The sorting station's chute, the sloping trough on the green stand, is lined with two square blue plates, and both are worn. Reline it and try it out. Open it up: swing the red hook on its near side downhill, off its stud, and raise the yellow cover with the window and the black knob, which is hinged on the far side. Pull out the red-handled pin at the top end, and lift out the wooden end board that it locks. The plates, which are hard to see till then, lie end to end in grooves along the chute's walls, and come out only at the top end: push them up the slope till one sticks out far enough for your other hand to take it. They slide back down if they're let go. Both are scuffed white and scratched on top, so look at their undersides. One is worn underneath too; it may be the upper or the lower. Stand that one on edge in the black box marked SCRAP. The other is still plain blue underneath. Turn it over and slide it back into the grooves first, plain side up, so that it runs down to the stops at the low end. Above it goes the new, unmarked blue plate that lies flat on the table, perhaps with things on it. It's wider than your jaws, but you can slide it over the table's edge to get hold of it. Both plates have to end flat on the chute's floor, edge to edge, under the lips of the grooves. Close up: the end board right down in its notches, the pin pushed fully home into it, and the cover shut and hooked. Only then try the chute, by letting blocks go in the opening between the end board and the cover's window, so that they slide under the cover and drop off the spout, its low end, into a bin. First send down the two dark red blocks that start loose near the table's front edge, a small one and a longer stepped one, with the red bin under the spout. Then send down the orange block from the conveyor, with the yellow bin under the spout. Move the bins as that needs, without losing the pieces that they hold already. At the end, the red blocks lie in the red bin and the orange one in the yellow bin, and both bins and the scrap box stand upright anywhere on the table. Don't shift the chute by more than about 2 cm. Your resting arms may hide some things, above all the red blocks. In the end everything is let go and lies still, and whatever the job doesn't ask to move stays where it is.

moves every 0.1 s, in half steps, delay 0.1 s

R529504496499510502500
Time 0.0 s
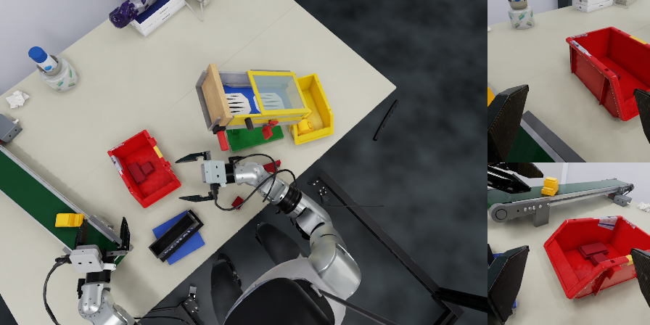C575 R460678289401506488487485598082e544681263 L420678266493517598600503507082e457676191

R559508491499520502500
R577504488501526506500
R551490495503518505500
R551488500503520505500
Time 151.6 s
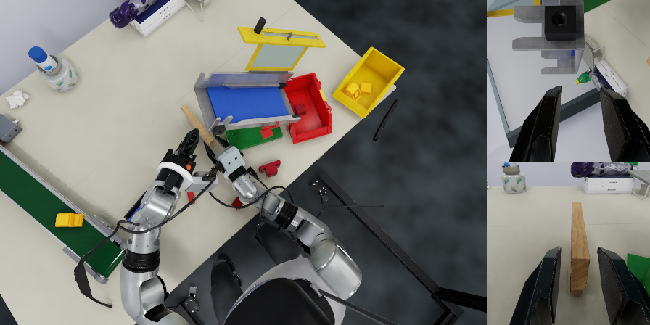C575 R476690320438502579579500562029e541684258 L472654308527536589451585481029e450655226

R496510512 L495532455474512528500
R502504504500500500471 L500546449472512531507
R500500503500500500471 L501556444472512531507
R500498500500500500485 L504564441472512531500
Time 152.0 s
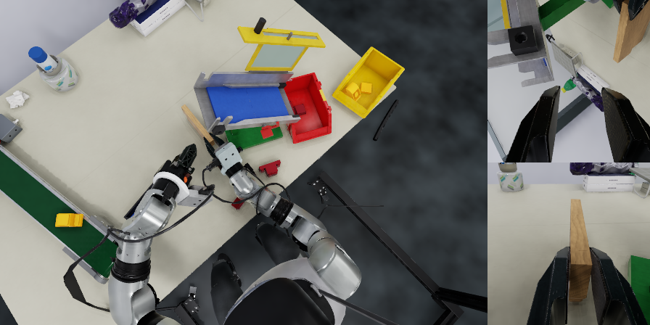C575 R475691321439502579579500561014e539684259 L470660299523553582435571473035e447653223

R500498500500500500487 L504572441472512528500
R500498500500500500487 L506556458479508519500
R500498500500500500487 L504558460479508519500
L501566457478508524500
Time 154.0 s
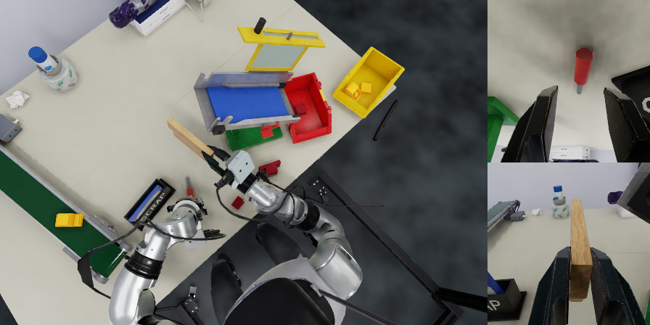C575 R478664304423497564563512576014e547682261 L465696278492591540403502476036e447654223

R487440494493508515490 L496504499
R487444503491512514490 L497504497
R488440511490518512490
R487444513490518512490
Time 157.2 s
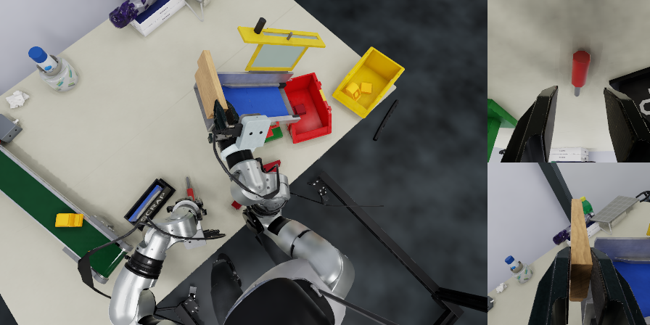C575 R488633317469499595584546528014e511667268 L465697278491591540403501475036e447654223

hold
hold
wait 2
R515510504497500495490
R526520506492498488490
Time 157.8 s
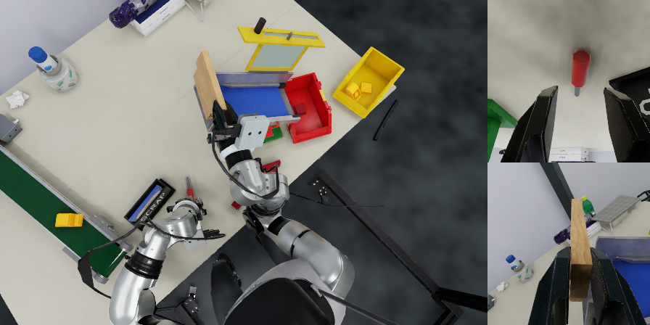C575 R488633317469500595585546527014e511667268 L465697278491591540403501475036e447654223

R529522506493498489490
R525516505
R512520502
R502526501
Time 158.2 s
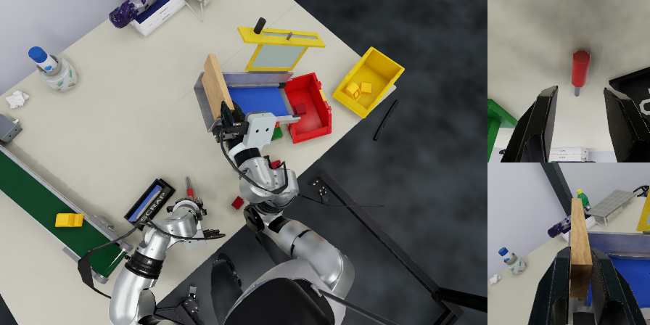C575 R493638319469505595587543526014e512668268 L465697278491591540403501475036e447654223

R490522497
R490520497
R491516495
R493514496
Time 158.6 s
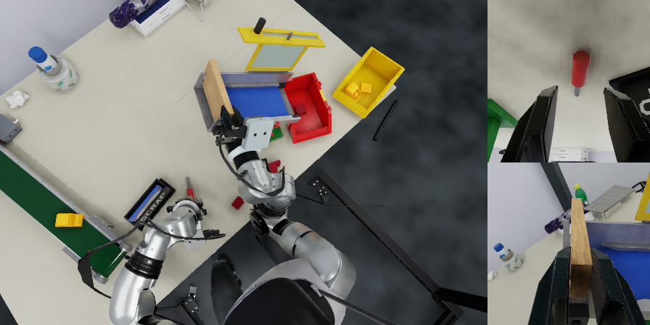C575 R491641318468504595586543527014e515672267 L465697278491591540403501475036e447654223

R493518496
R490522497
R488524496
R488524496
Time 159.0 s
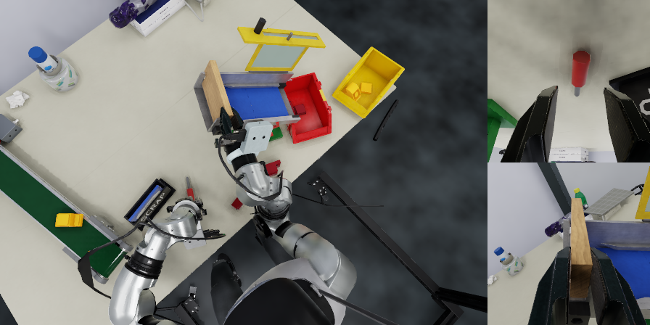C575 R490642318470501595586544527014e517674265 L465697278491591540403501475036e447654223

R491522498
R493520499495496496490
R497510497
R498506499
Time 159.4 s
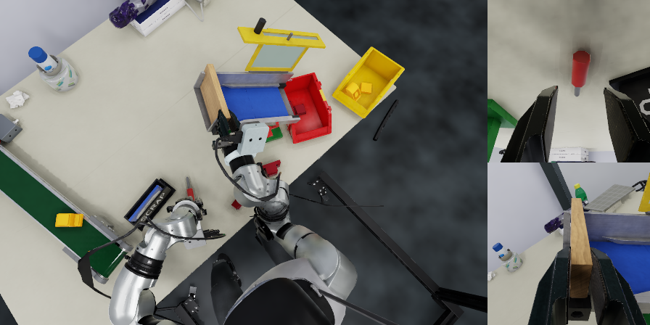C575 R489644318469503595586543527014e517675265 L465697278491591540403501475036e447654223

R498506499
R498506499
R498506499
R498506499
R498506499
R500506500498500499519 L497522510
R498504499498500499519 L494544521
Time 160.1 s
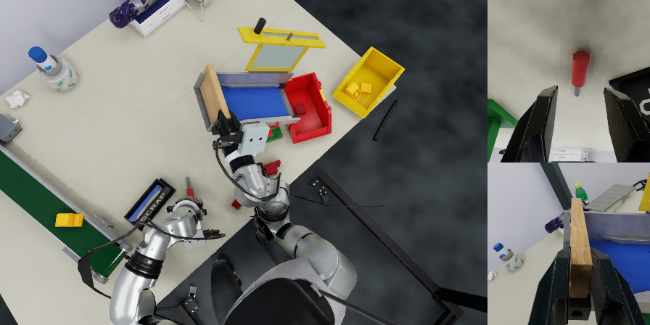C575 R489644318469503595586544527016e517675264 L465697278491591540403501475036e448655223

R498504499498500499515 L490556525
R496502499 L485552521
R510480498503498500500 L488532511
R524460496504496501500 L492514504
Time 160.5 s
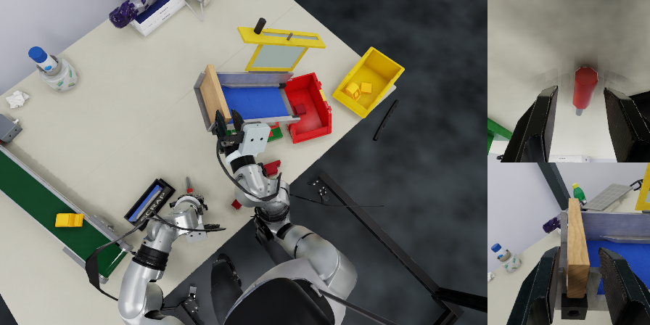C575 R490645318469505595587543526031e518674265 L464706282491591539403501475036e450657225

R543452504512490507500 L496504502500500503464
R563452515520488511500 L499502502499500502464
R571454524521484512500 L499502502499500502479
R568452527520482514500e590494548 L498502499500502500485
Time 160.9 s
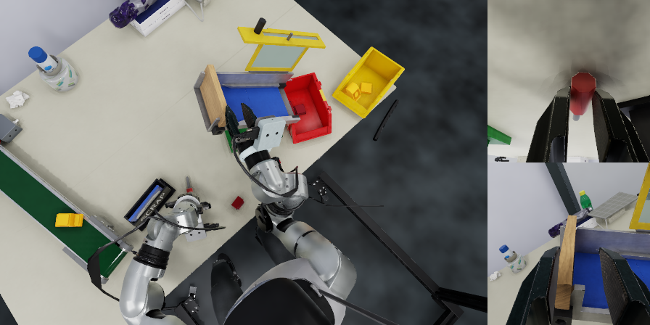C575 R498638320461496592583542537031e522672270 L463706282490591540403500475016e450658225

R570452528518480512500e605492542 L500500497500502500485
R544464518511486512500 L498500499499502502485
R537460518504486511500
R548454529499490507500
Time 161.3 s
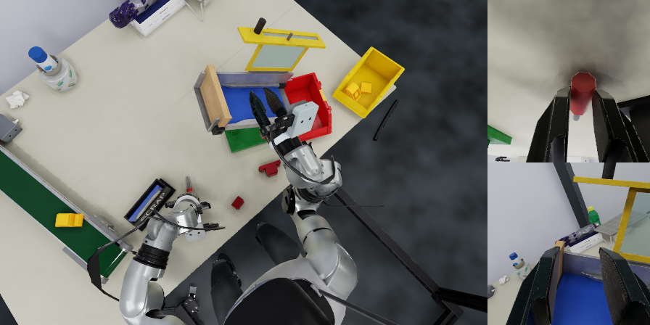C575 R507633324452489587577542548031e536669277 L463706282490591539403500476016e450657225

R565448537499490504500
R556450543489492501500e576434531 L503474500501500498490
R552452547481496498500e571418527 L506446499501500496490
R530458548477500497500 L530424501505500484490
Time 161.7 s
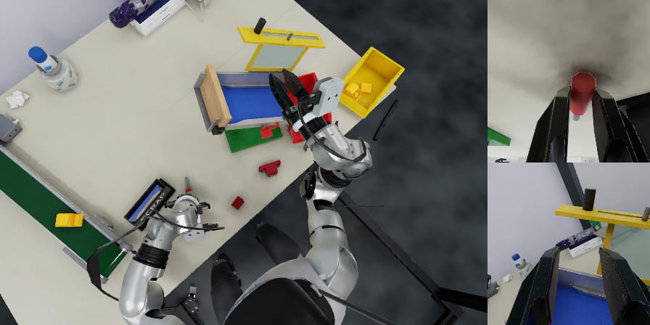C575 R518624331449493586577542549031e544659282 L463703282489592539403499476016e450656226

R512472546474502497500 L546420504507498475490
R508480535481506495500 L543438501507498475490
R502488533484508495500 L544436503507498472490
R495488535485510496500 L547432502508498471490
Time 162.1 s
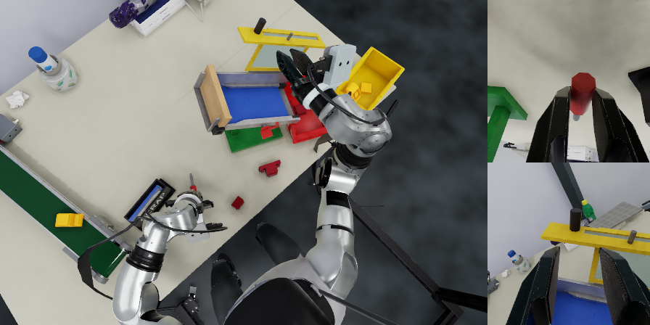C575 R517621337448507585578545544031e548647285 L469693282500591541404511475016e449653225

R497484539485514496500 L554426503509496466490
R482488547485518496500 L557426503511496465490
R467494556487522494500 L557424503510496462490
R467496553488524496500 L549432504509496466490
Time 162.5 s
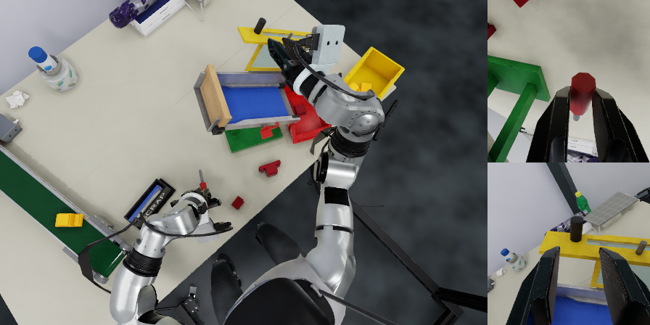C575 R512620344453517587582546535031e544640286 L478682282516587546408530474016e448652225

R489496535494518498500 L549432504510496462490
R507492516500512500500 L553428505511494458490
R513486506505506504500 L540446504508496468490
R513480503505506507500 L533452507509496466490
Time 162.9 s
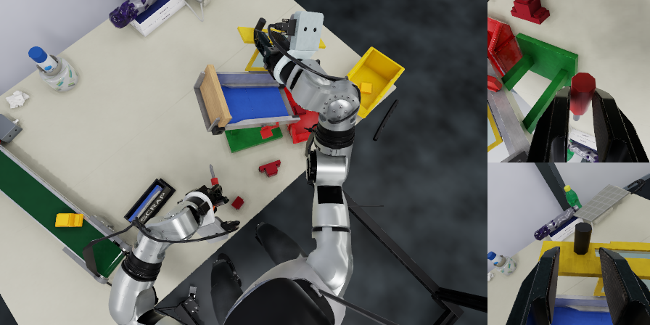C575 R509622348459523588585544528031e540637287 L486672283531580551417549474016e448652225

R513478503505506507500 L534452509510496462490
R513476503506506505500 L535446513514496452490
R509482502505504504500 L532446518515496450490
R507488501 L524448522516494451490
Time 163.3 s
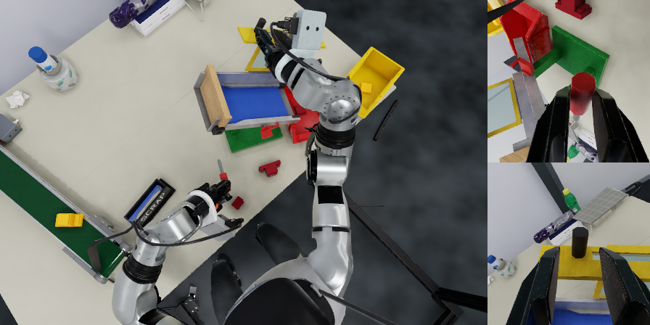C575 R510620348460521589585545527031e541637287 L492665285547567557431568476016e449654225

R503490500 L518448525516494451490
R503494500 L509462518511496468490
R500498500 L503468518510496472490
L503470518510496475490
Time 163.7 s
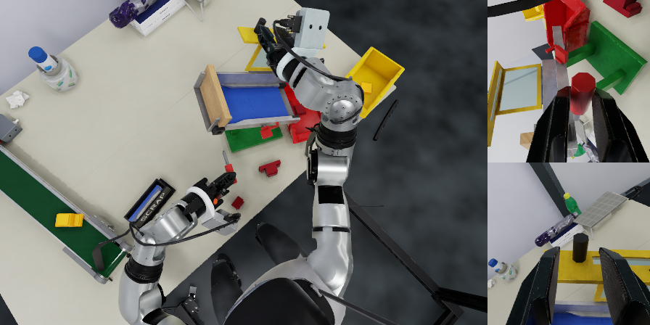C575 R510619348460520590585545527031e541636287 L494659288558552562447583480016e450657225

L503472515509498476490
L496480517507498485490
L493488518504498493490
L495492519
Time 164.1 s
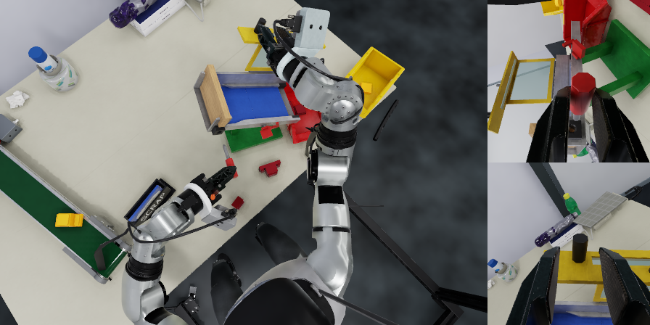C575 R510619348461520590585545527031e541636287 L494657291563544564457588482016e451658225

L495490519503500497490
L496490517
L496492515503500497490
L498492509
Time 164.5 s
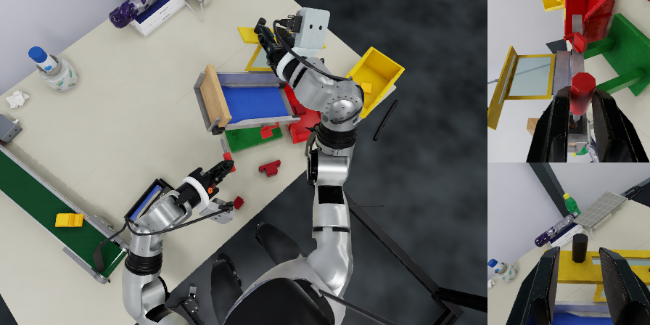C575 R510619348461520590585545527031e541636287 L493657294563544565457588482016e451657227

L499492504
L502492501
L502492501
L503492503
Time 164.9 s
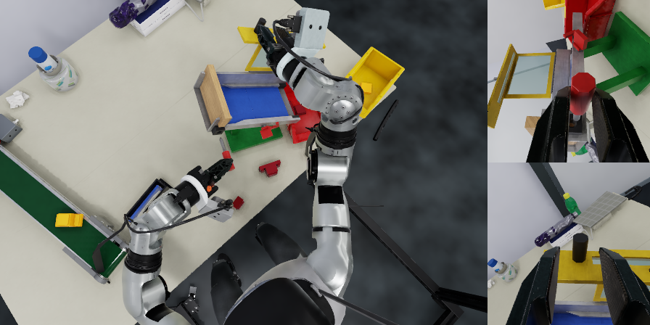C575 R510619348461520590585545527031e541636287 L493657294563544565457589482016e451657227

L503492503
L502492501
L500496500
hold
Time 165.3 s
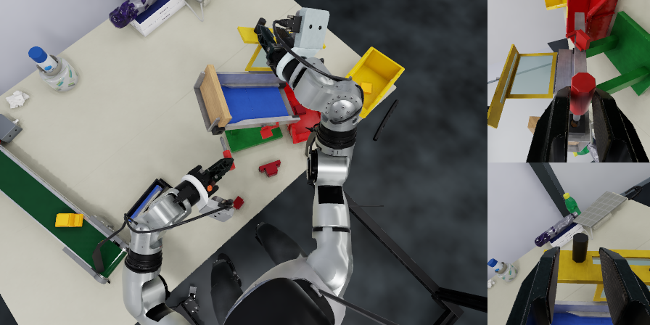C575 R510619348461520590585545527031e541636287 L493656294563543565458589483016e452657228

hold
L497498503
L494498508501504498490
L494500511
L494502511
L495504509
L495504509
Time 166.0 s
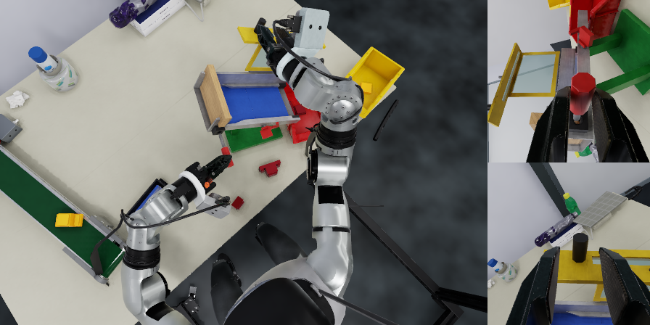C575 R510619348461520590585545527031e541636287 L492655296564541564458590484016e452655229

L497504510
L497504513
L496504515
L495504516
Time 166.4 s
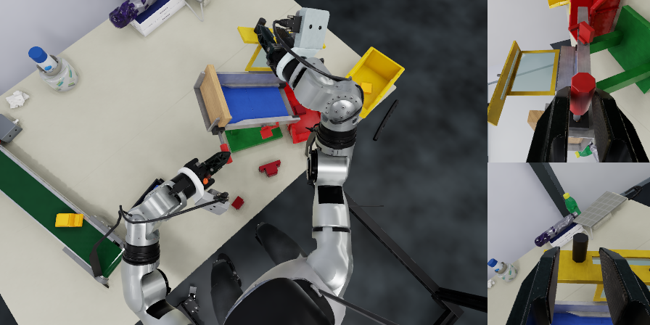C575 R510619348461520590585545527031e541636287 L492656298564542564458589484016e453654230

L496502515
L496502515
L496502515
L496502512
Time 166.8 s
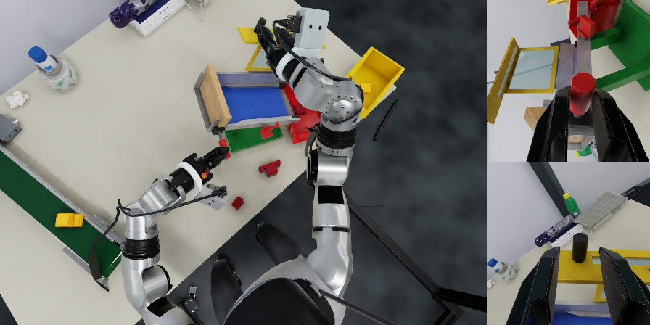C575 R510619348461520590585545527031e541636287 L491656301564542564458589484016e453652232

L496502512
L496502515
L496502515
L494502513
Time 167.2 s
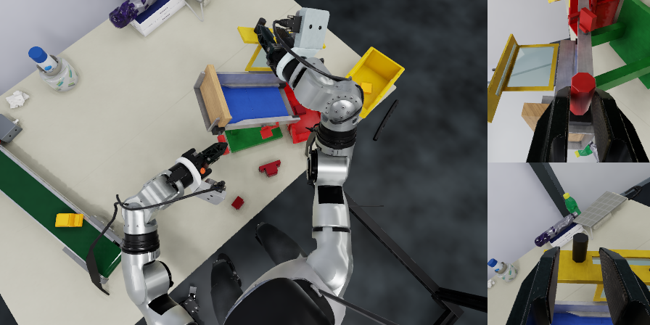C575 R510619348461520590585545527031e541636287 L490656303564542564458589484016e455651234

L494502513
L496502512
L496502507
L499502504
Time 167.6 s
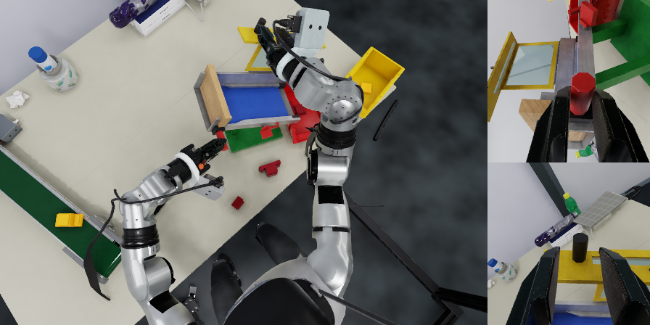C575 R510619348461520590585545527031e541636287 L489656305565542564458589484016e456649236

L500500500
L500500500500500500490
hold
hold
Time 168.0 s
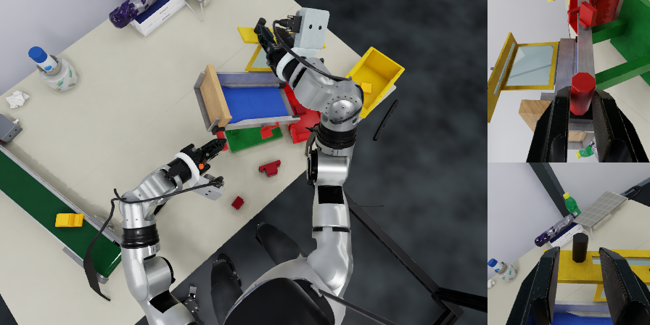C575 R510619348461520590585545527031e541636287 L489656305565542564458589485016e456649236

hold
hold
R496506512500500500494 L500500500500500500520
R488514524500500500494 L500500500500500500520
R485518531 L500500500500500500515
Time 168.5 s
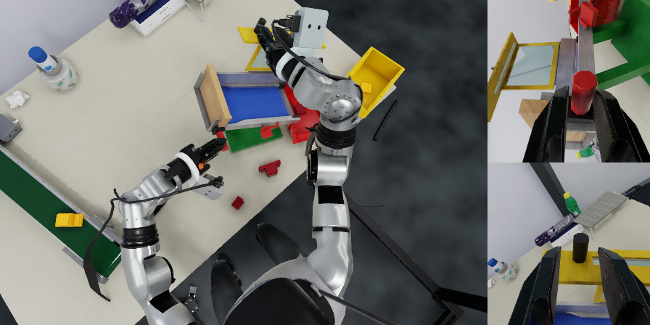C575 R509621350460521589585545527027e540636287 L489656305565541564458590485032e455649236

R483516533
R489506522 L480490481498498499500
R496500512 L458478463500498497500
R499496502 L468476463
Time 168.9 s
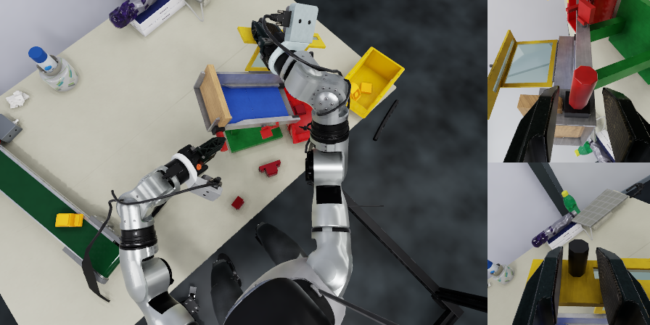C575 R507624354461521590585545527026e539636287 L485655303563542565458589483034e454649234

R500494500502500501474 L477488474503494487500
R498492499502500501474 L478498479502484478500
R503494500502502501487 L467502483503474471500
R503494500502502501487 L467498486505472468500
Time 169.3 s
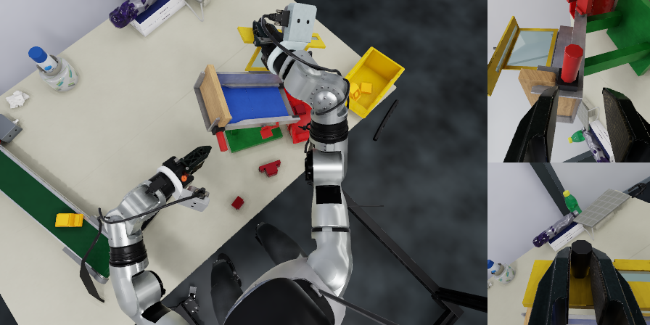C575 R506623354460521589585545527014e539636287 L480655299561536570469593480034e450654226

R503494500502500501487 L465498487507470467500
R503494500 L460496486507468467500
R511492478515508504490 L459496484507466467500
R520492457528516510490 L456494485508466468500
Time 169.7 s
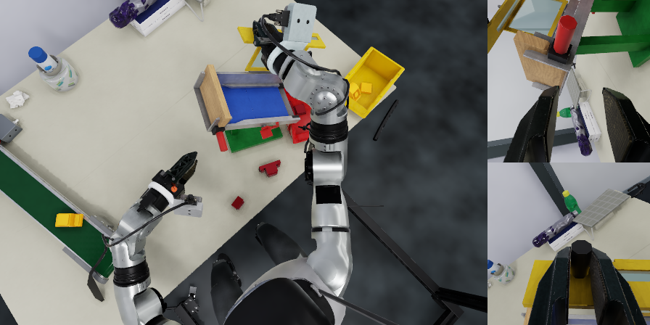C575 R507623353461519590585545527014e540640286 L473657296552523582492597478034e450663218

R525492438538520513490 L454496483507468469500
R523496431540520514490 L453498482507468469500
R520500431540520514490 L450500480505466468500
R519504433540520514490 L448498478505466468500
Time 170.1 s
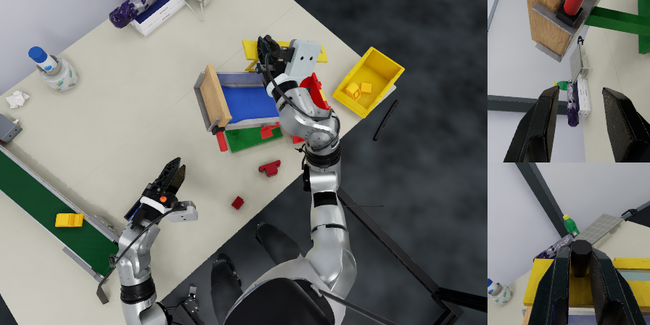C575 R509624343472495596585545528014e542656283 L465658293537512592516597481034e452670210

R515510437541520516490 L449496477505466468500
R512514438541522516490 L449498477504468467500
R509522438541522516490 L449498474504468467528
R506530435540522514490 L446500474505468468528
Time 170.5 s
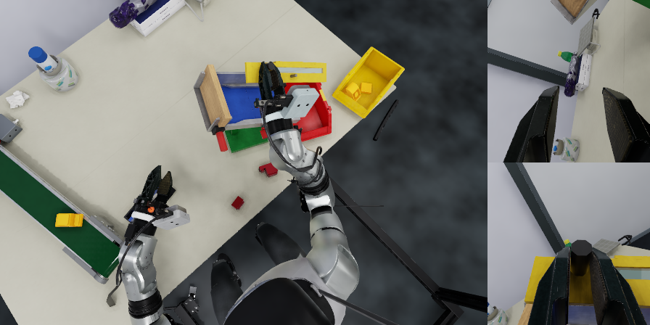C575 R510629332484471594584546528014e543671274 L455658290519505598538592488045e455675204

R501540436526514509490 L449500474504468470516
R495548439510506503490 L453502475503470471500
R494540454 L465502479502478478500
R487548459493496499490 L464504478502478478500
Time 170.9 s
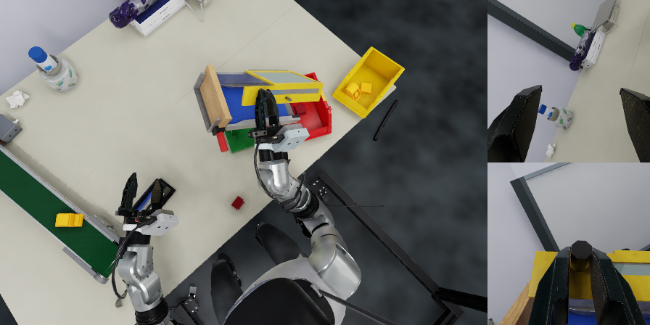C575 R509637323489462592584545528014e544681264 L447658286501501600554584499061e459678201

R480560461487492497490 L461504476503476477500
R481556466485492496490 L468506479502480478500
R475560474484490495490 L466506478502478478500
R469570478482490493490 L461508476501474477500
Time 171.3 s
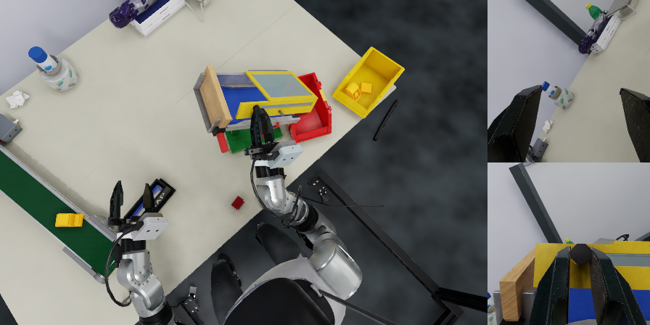C575 R507645318486468594584546528014e545684258 L440658283488499599564577508061e461680200

R471564482484492495490 L466508478501478480500
R473560489488494496490 L463508475501478477500
R472562493489494494490 L457510473500474474500
R477552494489494494490 L451512468501468470500
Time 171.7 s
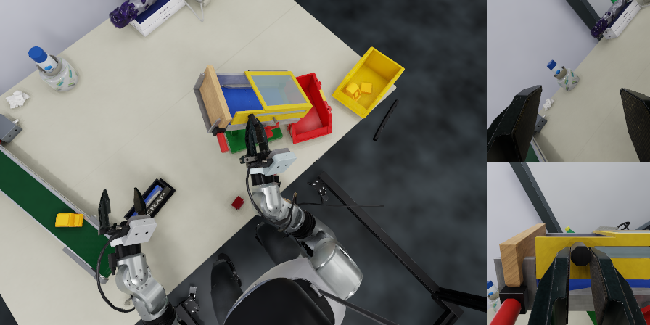C575 R504652315484472595583548528014e545685254 L433658279473500596572566520061e463681200

R483540496491496492490 L448514468501466470500
R488528498492496494490 L448514468501466470500
R488528498492496494490 L448514468501466470500
R488526498492496494490 L453516469501466470500
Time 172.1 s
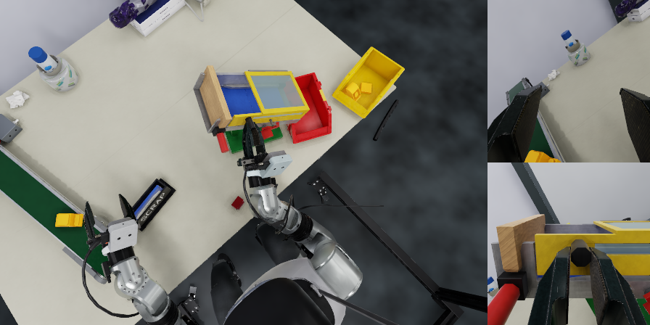C575 R503654315484473595583548528014e545686253 L424660274455506589578551536061e465682203

R490526500492496494490 L453518469501464470500
R490526500492496494490 L454520471500464472500
R490526500492496494490 L456522469498464470500
R488526498492496491490 L459526472497464472500
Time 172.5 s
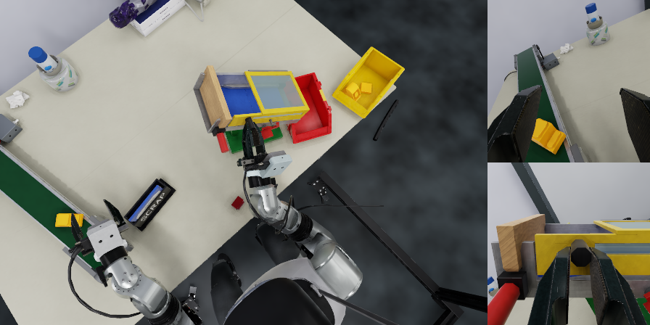C575 R503654315484473595583548528014e545686253 L416662270440514579577535553061e465682209

R488526498492496491490 L460530473497462472500
R488526498492496494490 L463534475497462472500
R490524500492496494490 L465534477498462470500
R491524498492496494490 L469536478497464472500
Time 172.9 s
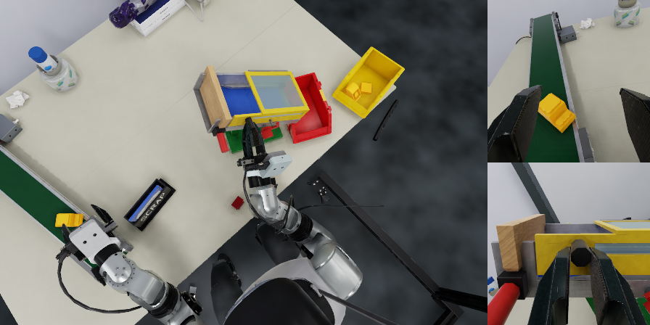C575 R503654315484473595583548528014e545686253 L409666266428525564569520570061e466680216

R488526498492496494490 L472538480497464472500
R488524498492496494490 L475540483497464472500
R490524500494496492490 L479540485497462472500
R490526500494496492490 L483540486495464475500
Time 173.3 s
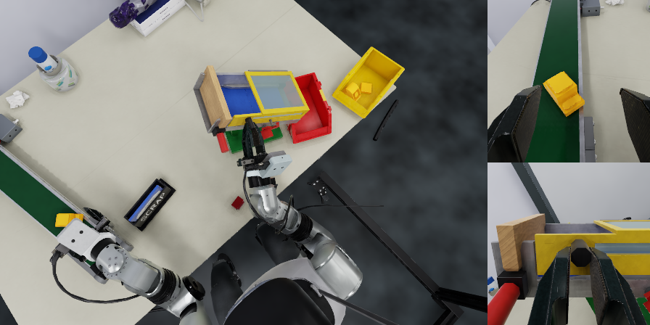C575 R503654315484473595583548528014e545686253 L404672264421539548554506584061e467676225

R491524498492496494490 L488536490494470479500
R490524500494496492490 L490528490494476485500
R488524498492496491490 L494520495496482489500
R488524498492496494490 L494514498496484492500
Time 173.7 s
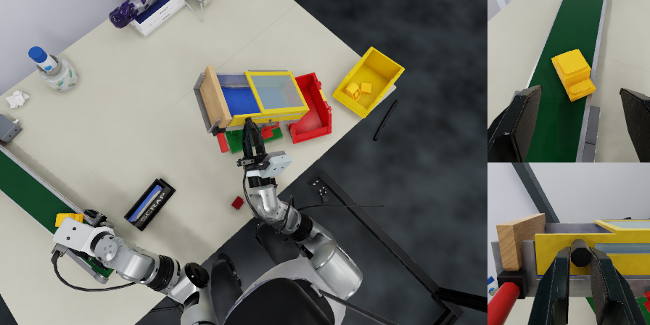C575 R503654315483473595583548528014e545686253 L403678263421551535541500591061e470673231

R490524497492496494490 L496512499497486495500
R491524498492496494490 L497512500497486495500
R491524498492496494490 L497510500497488495500e515482523
R491522498492496494490 L497500503497492500500
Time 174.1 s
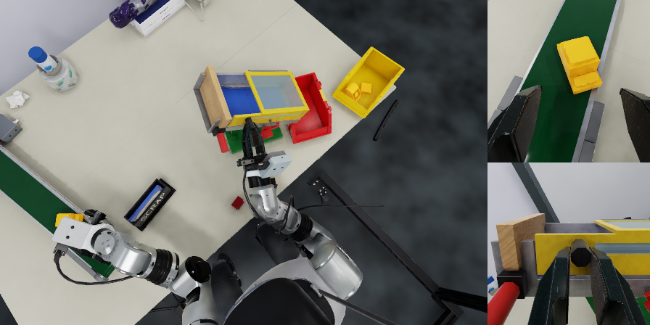C575 R503654315483473595583548528014e545686253 L402681263422557528532497595061e471670234

R490524500492496494490 L497496497495496503500
R488524498492496494490 L496490499495500506500
R491520498494496495490 L499486504496502507500
R493516499494498495490 L499484504496504507500
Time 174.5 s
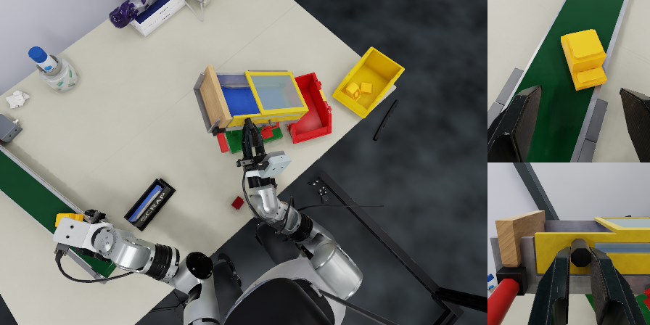C575 R502656315482475595583547528014e545686252 L402683262423558525529497596061e472669236

R497510500 L499486504496504507500
R497510500 L501488506498504506500
R497510500 L500494500
R497510500
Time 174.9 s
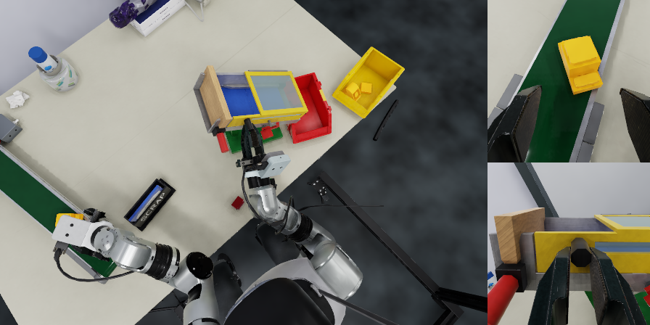C575 R502656315482475595583547528014e545686252 L402681263422556526531499595061e472669236

R497510500
R497510500
R497510500
R497510500497498497517
R497510500497498497517
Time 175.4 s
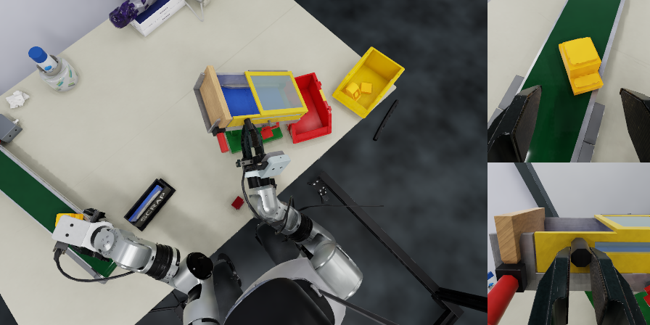C575 R502657315481477595584547528016e545686252 L402681262421556526531499595061e472669236

R500504500498500499513
R506486499506502505500
R506488499505502504500
R506488499505502504500
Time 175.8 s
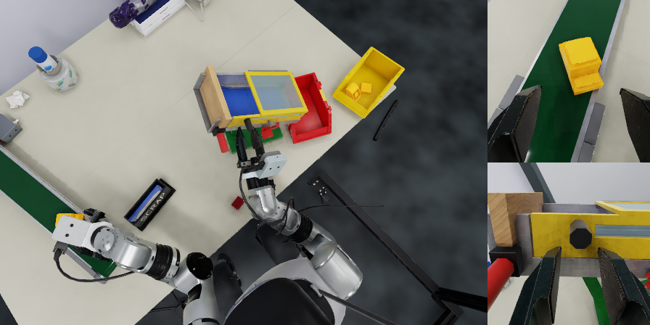C575 R501659315480478595584546528029e546686252 L402681262422556526531499595061e472669236

R503494500
R507502475500498503500
R514512452499494504500
R515518453497482510500
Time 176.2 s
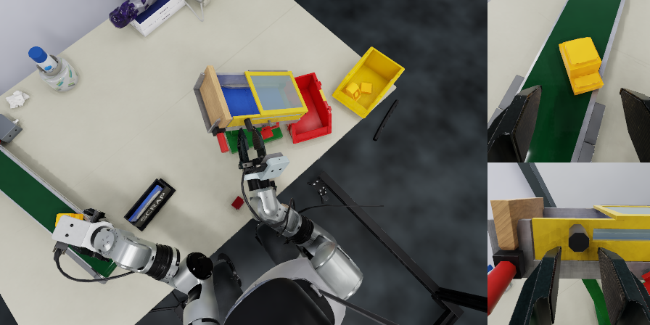C575 R503660311479479596584547529029e548686249 L402681262422556526531499595061e472669236

R512514466496474517500
R513514477493468525500
R521516481487468528500
R528518482483474533500
